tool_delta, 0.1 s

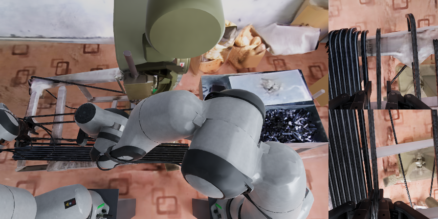R -234 927 223, 1 100 -1, 12 1 99, 10. L -596 923 243, 1 100 -1, 7 1 100, 29. Camera 1130, 0 92 38, 100 0 0

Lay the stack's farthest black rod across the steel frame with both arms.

R500500500500500500490 L504504519499500500499
